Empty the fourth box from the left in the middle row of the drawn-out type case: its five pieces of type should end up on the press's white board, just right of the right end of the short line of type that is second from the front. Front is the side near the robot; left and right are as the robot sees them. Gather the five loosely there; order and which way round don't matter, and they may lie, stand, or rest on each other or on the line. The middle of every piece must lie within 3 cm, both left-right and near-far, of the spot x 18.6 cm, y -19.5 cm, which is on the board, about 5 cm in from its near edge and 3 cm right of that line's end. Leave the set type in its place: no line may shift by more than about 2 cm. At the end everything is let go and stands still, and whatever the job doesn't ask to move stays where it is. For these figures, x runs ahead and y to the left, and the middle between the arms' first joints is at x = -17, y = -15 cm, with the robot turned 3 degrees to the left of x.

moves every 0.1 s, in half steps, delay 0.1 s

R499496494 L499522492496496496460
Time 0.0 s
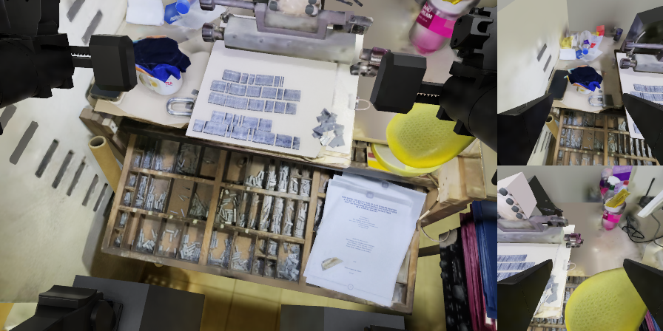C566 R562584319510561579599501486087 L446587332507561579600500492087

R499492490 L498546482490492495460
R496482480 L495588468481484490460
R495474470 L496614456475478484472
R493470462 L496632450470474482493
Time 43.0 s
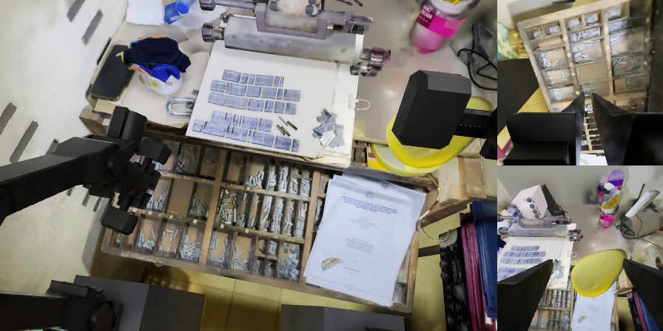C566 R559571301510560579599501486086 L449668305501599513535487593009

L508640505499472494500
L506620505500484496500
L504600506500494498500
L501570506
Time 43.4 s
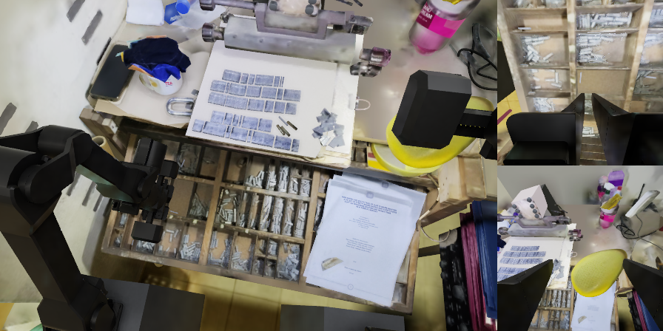C566 R559571301510560579599501486086 L451694306501599514519486597009

L498548500
L500522502
L500508500
hold
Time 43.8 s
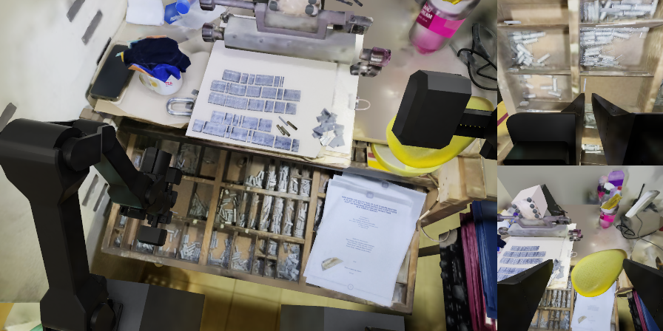C566 R559571301510560579599501486086 L451702306501599513519487597009

hold
hold
L500508502498500500491
L498516504498500500491
L498514504
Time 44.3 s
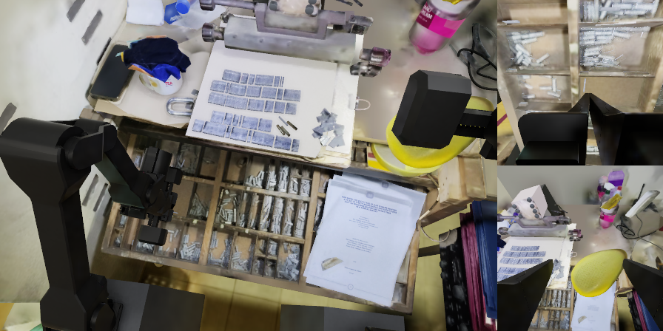C566 R559571301510560579599501486086 L451703306501599513519487597000

L500514502
L500518504
L500512504
L500512504
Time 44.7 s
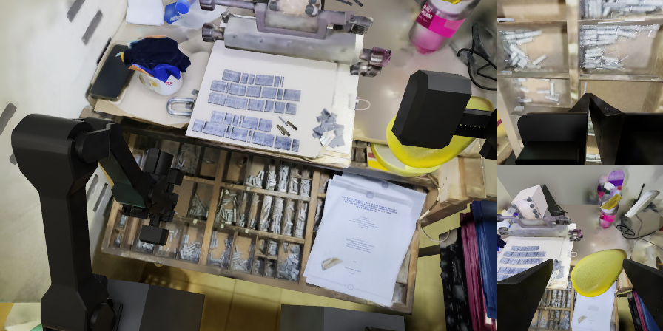C566 R559571301510560579599501486086 L451706307501599512519488597000

L500516504
L500512502
L500510502
L500514504
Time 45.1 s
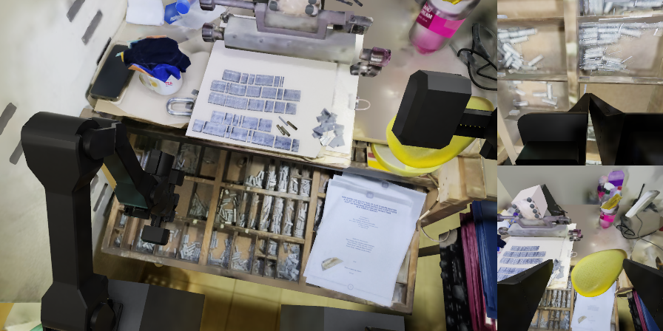C566 R559571301510560579599501486086 L451709307501599512519488597000

L500516504
L500516504
L500510502
L498508502
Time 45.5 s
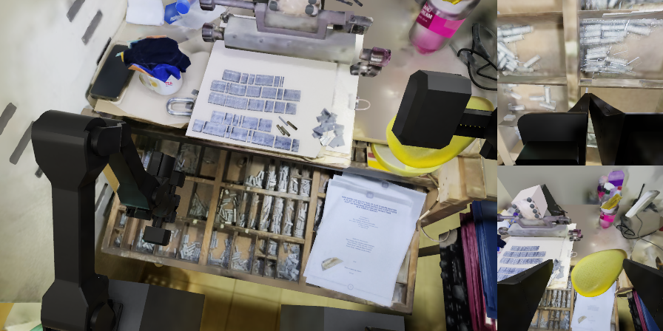C566 R559571301510560579599501486086 L451712307501599512519488597000

hold
hold
L504500504
L509500507
